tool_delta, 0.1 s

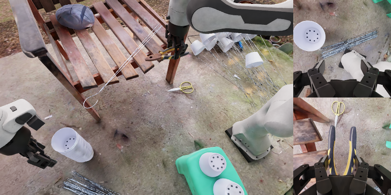R 113 513 502, -2 100 -1, 38 0 -92, 53. L -309 526 81, 20 97 -16, 76 -26 -59, 73. Camera 969, 0 88 48, 100 0 0

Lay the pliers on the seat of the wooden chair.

R482452489500502503482 L500500500500500500501
